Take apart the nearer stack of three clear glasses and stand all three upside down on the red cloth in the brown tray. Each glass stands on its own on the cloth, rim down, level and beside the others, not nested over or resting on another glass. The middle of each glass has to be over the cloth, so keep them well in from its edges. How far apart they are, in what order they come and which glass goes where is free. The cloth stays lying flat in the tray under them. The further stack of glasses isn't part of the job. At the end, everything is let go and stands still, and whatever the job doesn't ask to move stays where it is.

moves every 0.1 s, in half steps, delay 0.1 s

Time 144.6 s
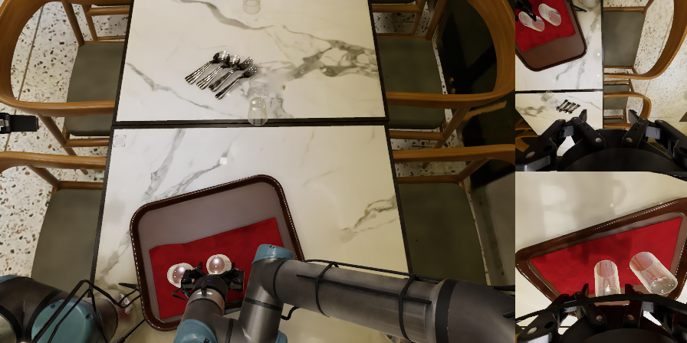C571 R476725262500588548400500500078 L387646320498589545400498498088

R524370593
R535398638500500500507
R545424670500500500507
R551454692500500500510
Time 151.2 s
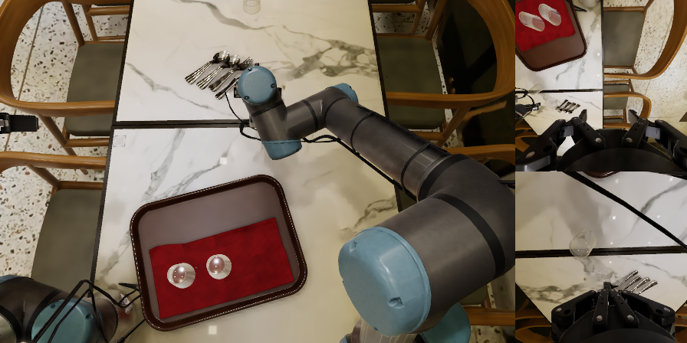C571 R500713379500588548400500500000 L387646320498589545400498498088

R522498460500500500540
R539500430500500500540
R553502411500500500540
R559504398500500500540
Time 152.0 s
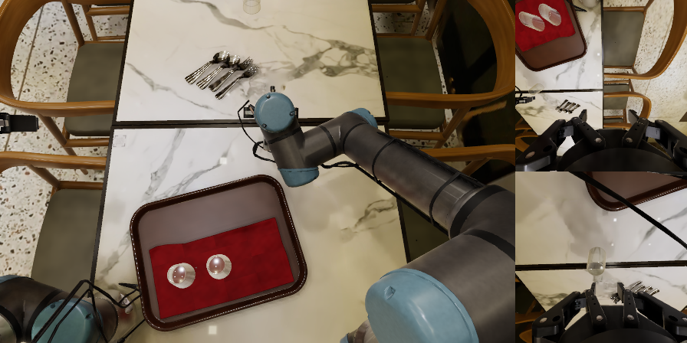C571 R511714360500588548400500500070 L387646320498589545400498498088

R537526438500500500525
R525522458500500500511
R515518475500500500507
R509512486
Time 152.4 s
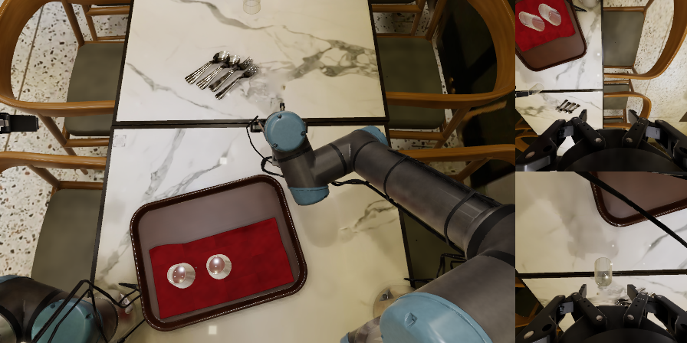C571 R515716355500588548400500500088 L387646320498589545400498498088

R504506493
R503504496
hold
hold
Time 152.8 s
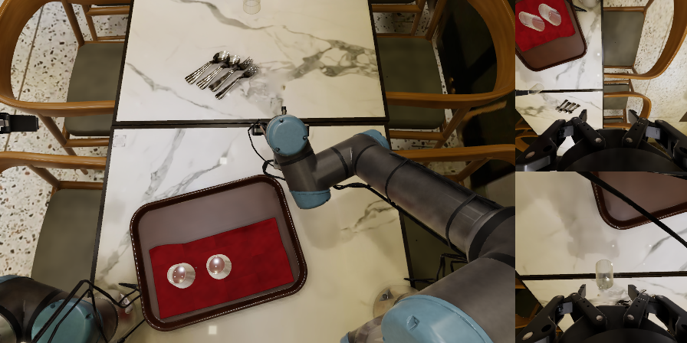C571 R515717354500588548400500500088 L387646320498589545400498498088

hold
R500520508
R500536518
R500558531500500500495
R500574539498500500495
R500578543500500500490
R500576543500500500490
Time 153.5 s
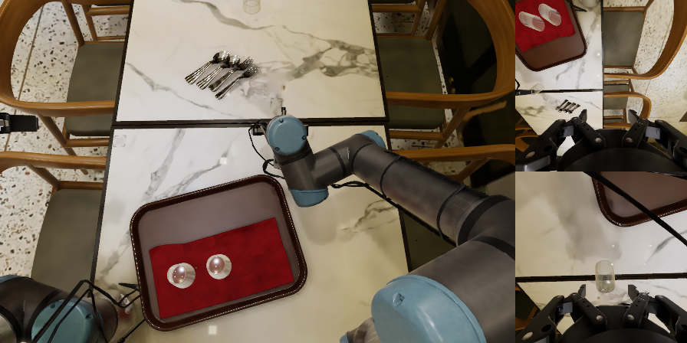C571 R515723358500588548400500500085 L387646320498589545400498498088

R499564536500500500489
R500554531500500500491
R500534522500500500487
R499518514500500500489
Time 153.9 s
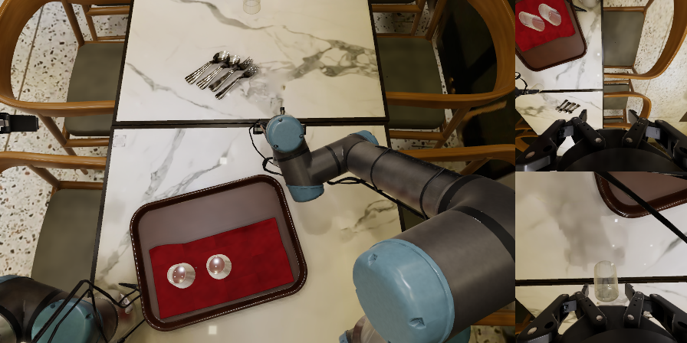C571 R515731362500588548400500500074 L387646320498589545400498498088

R498506508500500500460
R499498504500500500460
R500494502500500500460
R500492502500500500460
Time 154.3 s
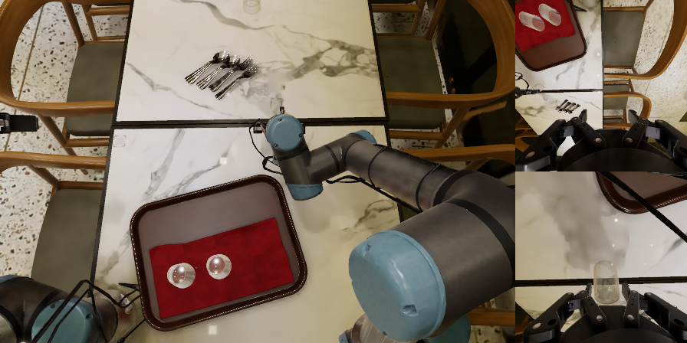C571 R515731363500588548400500500055 L387646320498589545400498498088

R500488502500500500460
R500486502500500500460
R500480502500500500460
R500474502500500500460
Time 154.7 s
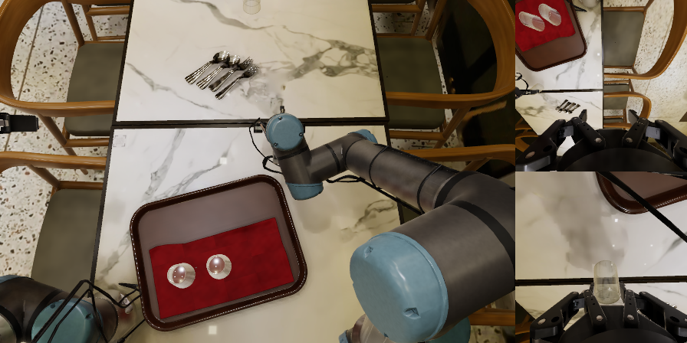C571 R515730363500588548400500500054 L387646320498589545400498498088

R500462502
R500450502
R498434502
R498422502
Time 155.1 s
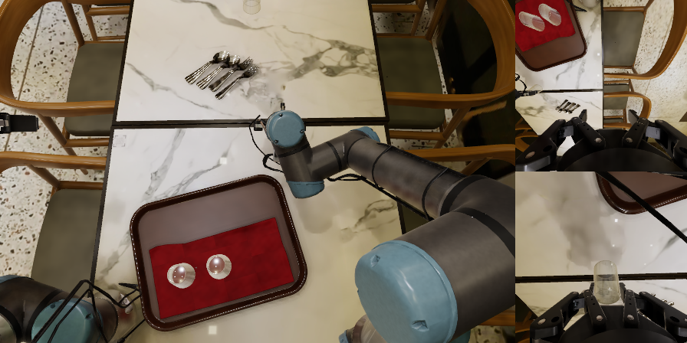C571 R515726363500588548400500500054 L387646320498589545400498498088

R498420502
R498422502
R500442502
R500460500
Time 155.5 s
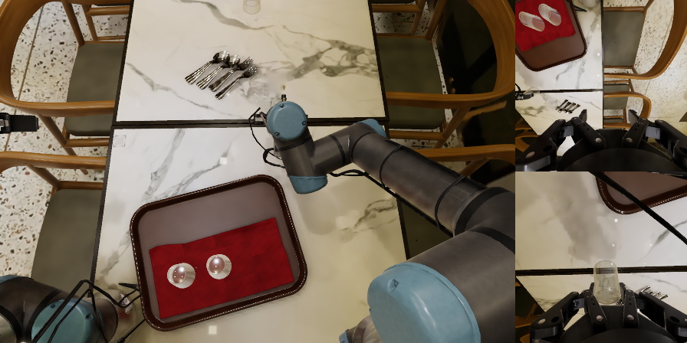C571 R515717363500588548400500500054 L387646320498589545400498498088

R500476500
R500486500
R498492502
R498496502
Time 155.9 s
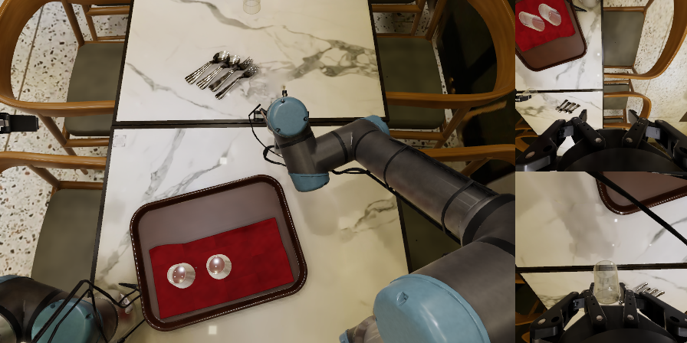C571 R515714363500588548400500500054 L387646320498589545400498498088

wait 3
R495488483
R493476464
R487472424
R482474388
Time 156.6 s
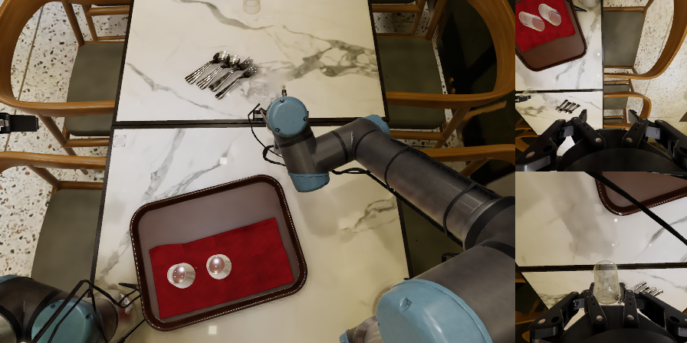C571 R515712361500588548400500500054 L387646320498589545400498498088

R476476348
R471480319
R469482298
R467484287
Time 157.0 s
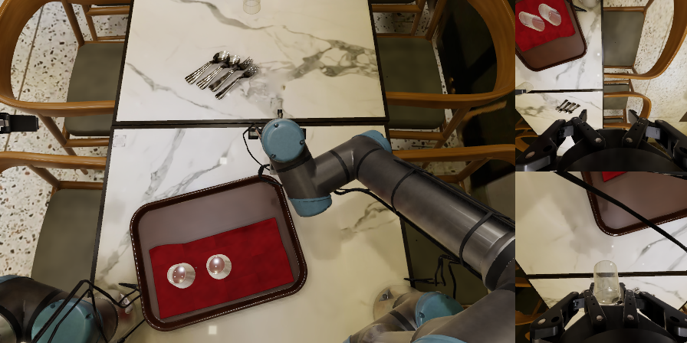C571 R511708339500588548400500500054 L387646320498589545400498498088

R467484281
R467484279
R467486277
R467486277
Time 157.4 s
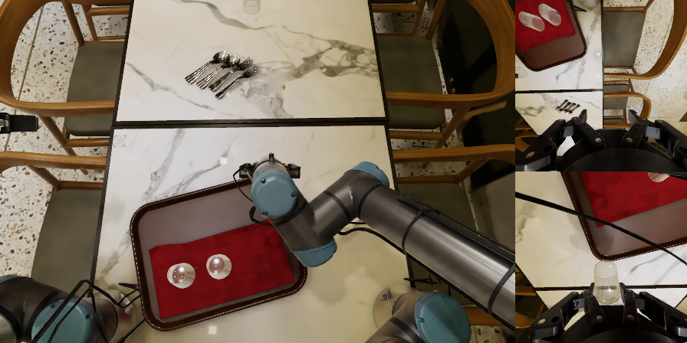C571 R507706316500588548400500500054 L387646320498589545400498498088

R469496278
R469506278
R471538290
R474564305
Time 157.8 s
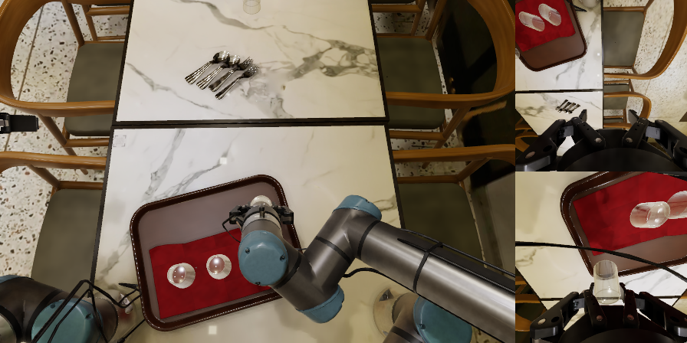C571 R502706286500588548400500500054 L387646320498589545400498498088

R481596349
R488620389
R493622431
R498618461
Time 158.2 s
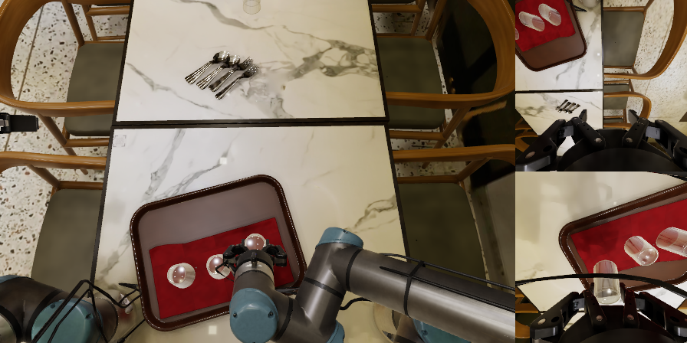C571 R500719272500588548400500500054 L387646320498589545400498498088

R500598480
R502580490
R503554495
R503536496
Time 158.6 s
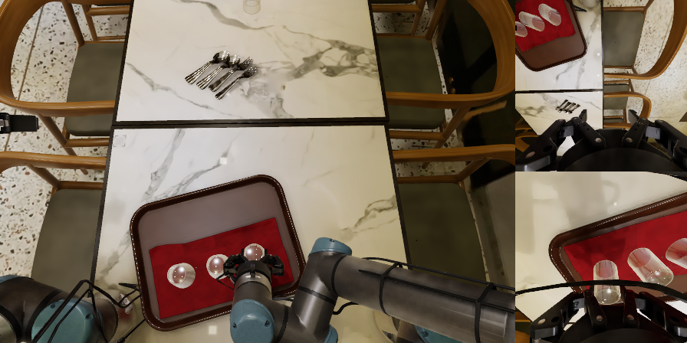C571 R500728270500588548400500500054 L387646320498589545400498498088

R502520498500500500524
R502512498500500500524
R502506498500500500524
R502504498500500500524
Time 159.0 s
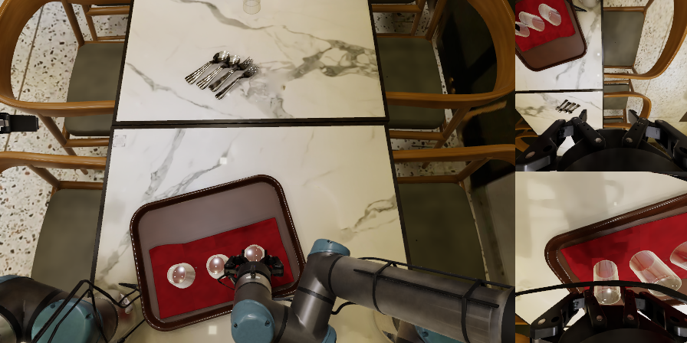C571 R500730270500588548400500500055 L387646320498589545400498498088

R502504498500500500523
R502504498500500500505
R502504498
R502504498
